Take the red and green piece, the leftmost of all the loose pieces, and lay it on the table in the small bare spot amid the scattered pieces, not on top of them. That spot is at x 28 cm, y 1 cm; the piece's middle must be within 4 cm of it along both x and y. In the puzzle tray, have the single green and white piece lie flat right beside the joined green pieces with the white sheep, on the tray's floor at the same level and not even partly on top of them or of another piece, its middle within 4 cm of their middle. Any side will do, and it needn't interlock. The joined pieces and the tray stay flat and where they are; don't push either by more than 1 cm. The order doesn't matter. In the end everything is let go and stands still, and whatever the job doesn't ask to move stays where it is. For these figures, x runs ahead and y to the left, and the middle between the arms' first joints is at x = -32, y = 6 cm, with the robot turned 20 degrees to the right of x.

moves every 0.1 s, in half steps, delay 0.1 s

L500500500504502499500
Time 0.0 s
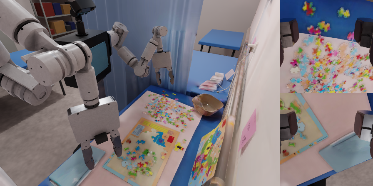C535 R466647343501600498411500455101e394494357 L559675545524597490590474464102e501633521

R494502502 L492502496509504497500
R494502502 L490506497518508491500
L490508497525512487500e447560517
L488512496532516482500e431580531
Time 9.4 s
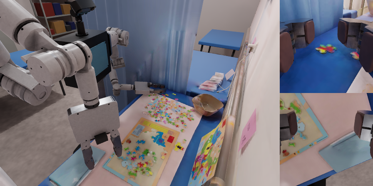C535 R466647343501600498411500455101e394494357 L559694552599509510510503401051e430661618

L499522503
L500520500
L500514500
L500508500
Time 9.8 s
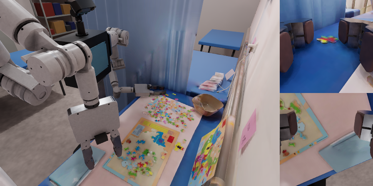C535 R466647343501600498411500455101e394494357 L559698553599507512512502401052e430663614

hold
hold
hold
hold
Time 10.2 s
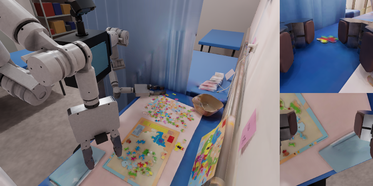C535 R466647343501600498411500455101e394494357 L559698553599506512512502401051e430663614

hold
L501502497
L501502496
hold
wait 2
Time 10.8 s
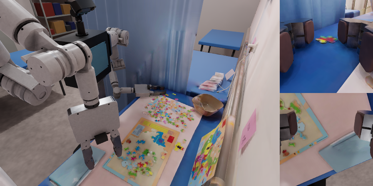C535 R466647343501600498411500455101e394494357 L559698553599506512512502401051e430663614

hold
L500500500500502500492
L500500500500502500492
hold
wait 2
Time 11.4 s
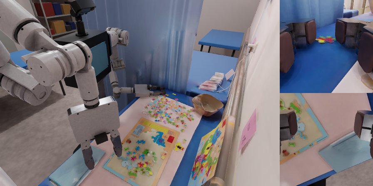C535 R466647343501600498411500455101e394494357 L559698552599506512511502401042e430663614

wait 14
L500496500
L500492500
L500484500
L501478502
L501476502
L500476500
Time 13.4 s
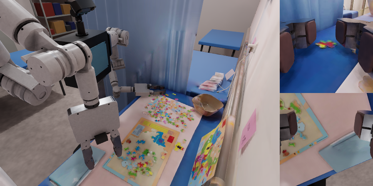C535 R466647343501600498411500455101e394494357 L559696552599507511511502401042e430663615

L500484500
L500494500
hold
hold
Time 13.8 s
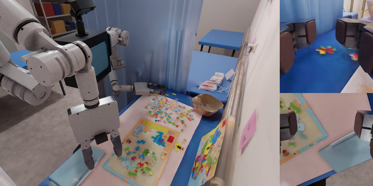C535 R466647343501600498411500455101e394494357 L559693552599507511511502401042e429662615

L498500488498500501512
L497502474496500501512
L495506462494500502500
L492510454493500505500
L494514466493500505500
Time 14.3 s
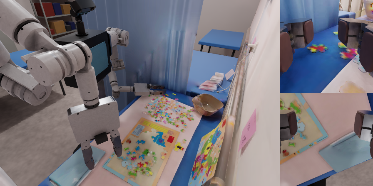C535 R466647343501600498411500455101e394494357 L558694547599508511512500401052e429664611

L498516482494500502500
L500516494
L499514498
L497506503
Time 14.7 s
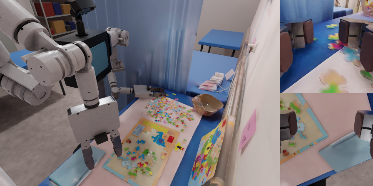C535 R466647343501600498411500455101e394494357 L557697543599510511511498401052e428665608

L495502508e486494503
L490500514e484492508
L486502520
L489500517
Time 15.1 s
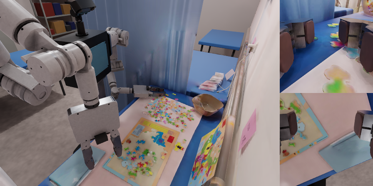C535 R466647343501600498411500455101e394494357 L556697544599510511511497401052e427664608

L492500513
L496494506
L499488503
L499488504
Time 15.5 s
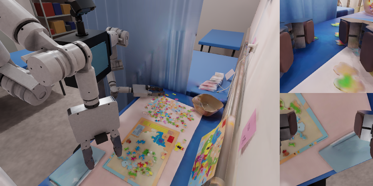C535 R466647343501600498411500455101e394494357 L554697546599511511511497401052e426663611

L500488506504500499500
L506494521508500497500
L508500535507500495500
L508500535505500496500
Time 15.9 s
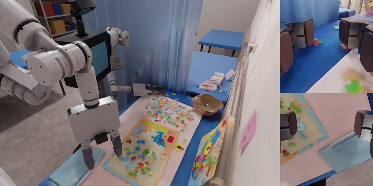C535 R466647343501600498411500455101e394494357 L555696549599509511511500401052e426662613

L508500529506502498500
L504500518
L500498506
hold
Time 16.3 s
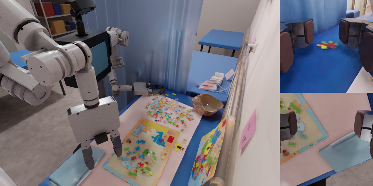C535 R466647343501600498411500455101e394494357 L556696555599507511511504401052e427660618

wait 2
L499504498
L498508494499500498500
L499512496
L499514498
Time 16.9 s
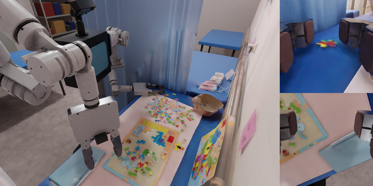C535 R466647343501600498411500455101e394494357 L556697555599507511511503401052e427661617

L500512500
L500510500
L500506500
hold
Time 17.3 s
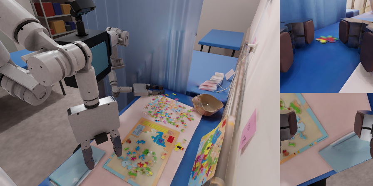C535 R466647343501600498411500455101e394494357 L556699555599506511511503401052e428661616

hold
hold
L500500500500500500488
L500500500500500500488
hold
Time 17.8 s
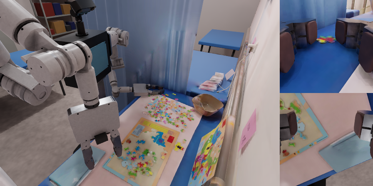C535 R466647343501600498411500455101e394494357 L556699555599506511511503401039e428661616

hold
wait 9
L500496500
L500490500
L502482499
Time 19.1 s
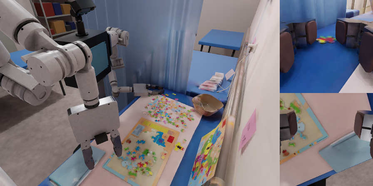C535 R466647343501600498411500455101e394494357 L556698554599506511511503401039e428661616

L501474497
L504472492499500503500
L506472487498500507500
L504482492
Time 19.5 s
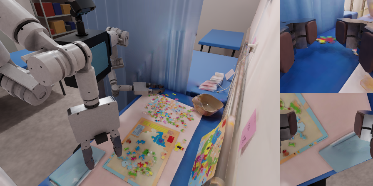C535 R466647343501600498411500455101e394494357 L556693552599508511510502401039e427661617

L502494499
hold
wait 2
L502496489
L506496476500502500500
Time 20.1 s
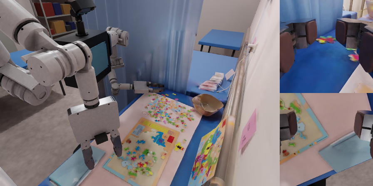C535 R466647343501600498411500455101e394494357 L557691552599509511510502401039e426661616

L513492455500506500500
L517488434500508500500
L522486413501510502500
L525486398499514503500
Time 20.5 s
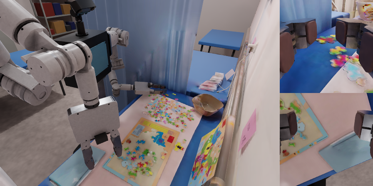C535 R466647343501600498411500455101e394494357 L560690541599510506506503400039e428663612

L525488385499514503500
L524490377501516502500
L519492370498516501500
L517496369498514501500
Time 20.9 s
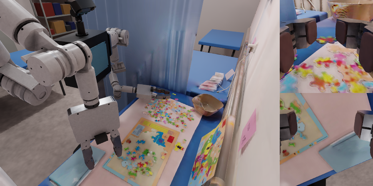C535 R466647343501600498411500455101e394494357 L565688516599512495495503400039e432668600

L514502367500514500500
L511506371499514498500
L510510380499512498500
L508512387499512498500
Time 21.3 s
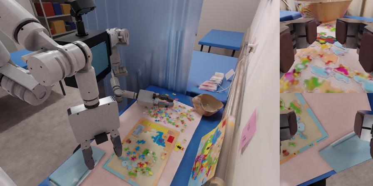C535 R466647343501600498411500455101e394494357 L567690490598512485485503401039e438672586

L504512405499510498500
L503512420499508498500
L503510444499506498500
L502506463e491498476
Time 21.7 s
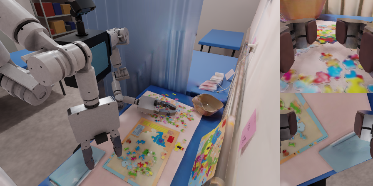C535 R466647343501600498411500455101e394494357 L568693471597511478478503403039e443673575

L500502483e485498486
L499502496
hold
hold
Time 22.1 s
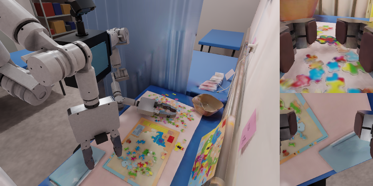C535 R466647343501600498411500455101e394494357 L568693467597510477477503403039e442673572

hold
L503502503
L505504507
L508510510
L508514512
L505514509
L503514503
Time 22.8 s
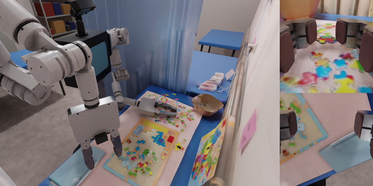C535 R466647343501600498411500455101e394494357 L569695469597510477477503403039e443673573

L503512501e489498500
L500510500e485498499
L501506502
L500502500
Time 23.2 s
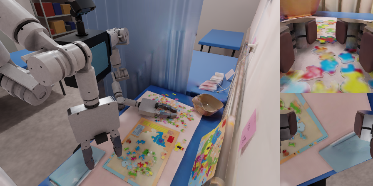C535 R466647343501600498411500455101e394494357 L570698470597510477477503403039e442673573

hold
hold
L499498496
L498498494
L496500495
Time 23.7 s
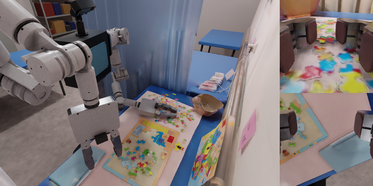C535 R466647343501600498411500455101e394494357 L570698469597510477477503403039e442673573

hold
hold
hold
L500500500500502500514
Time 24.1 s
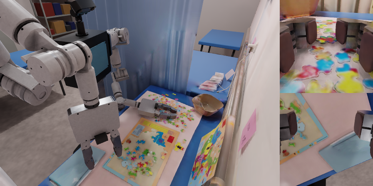C535 R466647343501600498411500455101e394494357 L570698469597510477477503403039e442673573

L500500500500502500514
hold
hold
hold
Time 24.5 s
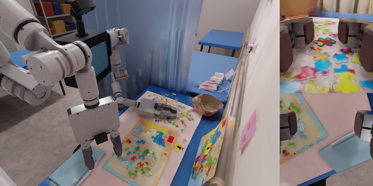C535 R466647343501600498411500455101e394494357 L569697468597510477476503403051e441673573

hold
hold
hold
hold
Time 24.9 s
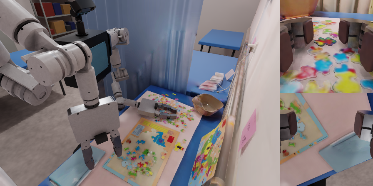C535 R466647343501600498411500455101e394494357 L569697468597510477476503403052e441673573

hold
hold
hold
hold
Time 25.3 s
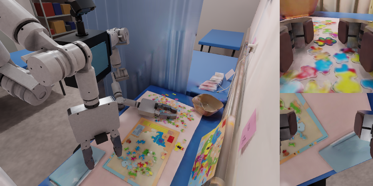C535 R466647343501600498411500455101e394494357 L569697468597510477476503403050e442673573

hold
hold
hold
hold
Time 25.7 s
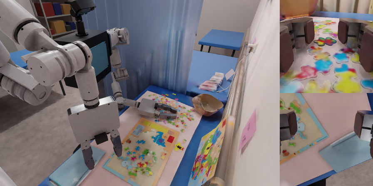C535 R466647343501600498411500455101e394494357 L569698468597510477476503403051e442673573

hold
hold
hold
hold
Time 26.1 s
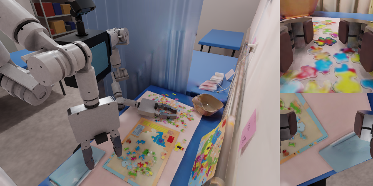C535 R466647343501600498411500455101e394494357 L569698468597510477476503403051e441673573

hold
hold
hold
hold
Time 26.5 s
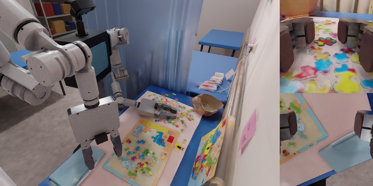C535 R466647343501600498411500455101e394494357 L569698468597510477476503403051e441673573

hold
hold
hold
hold
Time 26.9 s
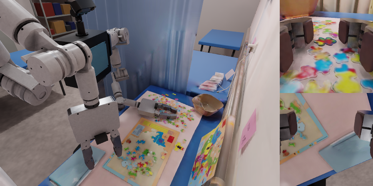C535 R466647343501600498411500455101e394494357 L569698468597510477476503403052e441673573

hold
hold
hold
hold
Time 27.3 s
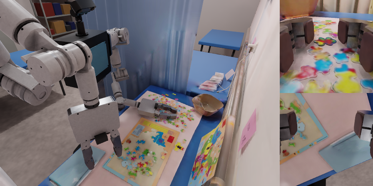C535 R466647343501600498411500455101e394494357 L569698468597510477476503403050e441673573

hold
hold
hold
hold
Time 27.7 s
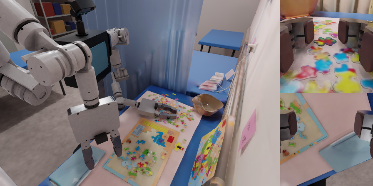C535 R466647343501600498411500455101e394494357 L569698468597510477476503403052e441673573

hold
hold
hold
hold
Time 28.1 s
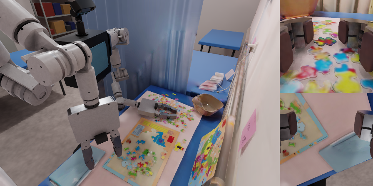C535 R466647343501600498411500455101e394494357 L569698468597510477476503403051e441673573

hold
hold
hold
hold
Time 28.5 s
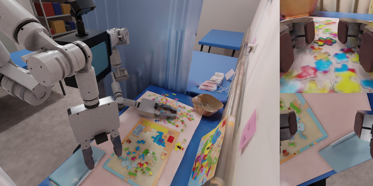C535 R466647343501600498411500455101e394494357 L569698468597510477476503403051e441673573

hold
hold
hold
hold
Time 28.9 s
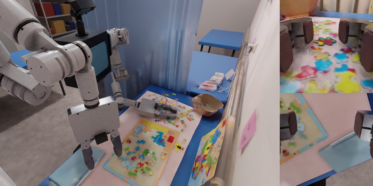C535 R466647343501600498411500455101e394494357 L569698468597510477476503403052e441673573

hold
hold
hold
hold
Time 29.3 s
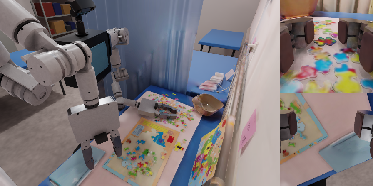C535 R466647343501600498411500455101e394494357 L569698468597510477476503403050e441673573

hold
hold
hold
hold
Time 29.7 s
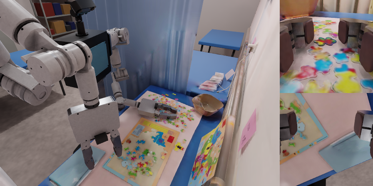C535 R466647343501600498411500455101e394494357 L569698468597510477476503403052e441673573

hold
hold
hold
hold
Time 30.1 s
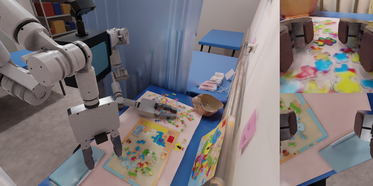C535 R466647343501600498411500455101e394494357 L569698468597510477476503403051e441673573

hold
hold
hold
hold
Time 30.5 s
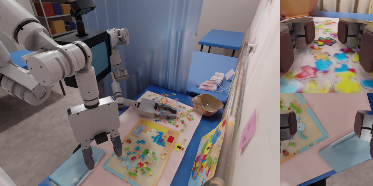C535 R466647343501600498411500455101e394494357 L569698468597510477476503403051e441673573

hold
hold
hold
hold
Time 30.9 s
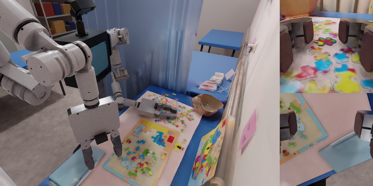C535 R466647343501600498411500455101e394494357 L569698468597510477476503403052e441673573

hold
hold
hold
hold
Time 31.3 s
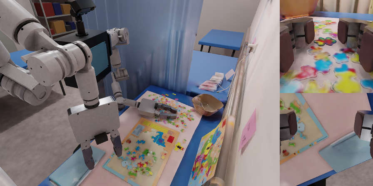C535 R466647343501600498411500455101e394494357 L569698468597510477476503403051e441673573

hold
hold
hold
hold
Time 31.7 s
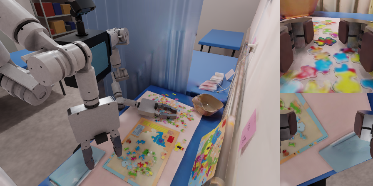C535 R466647343501600498411500455101e394494357 L569698468597510477476503403052e441673573

hold
hold
hold
hold
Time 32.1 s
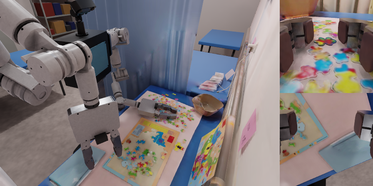C535 R466647343501600498411500455101e394494357 L569698468597510477476503403050e441673573

hold
hold
hold
hold
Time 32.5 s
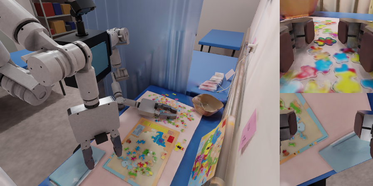C535 R466647343501600498411500455101e394494357 L569698468597510477476503403051e441673573

hold
hold
hold
hold
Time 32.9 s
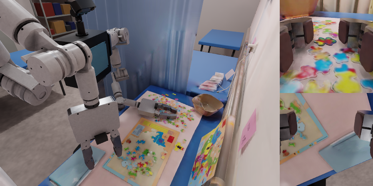C535 R466647343501600498411500455101e394494357 L569698468597510477476503403051e441673573

hold
hold
hold
hold
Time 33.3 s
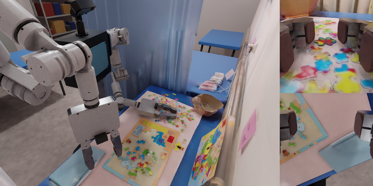C535 R466647343501600498411500455101e394494357 L569698468597510477476503403051e441673573

hold
hold
hold
hold
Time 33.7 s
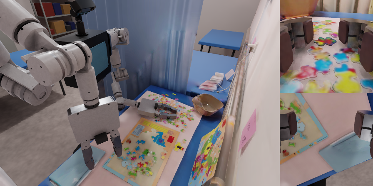C535 R466647343501600498411500455101e394494357 L569698468597510477476503403052e441673573

hold
hold
hold
hold
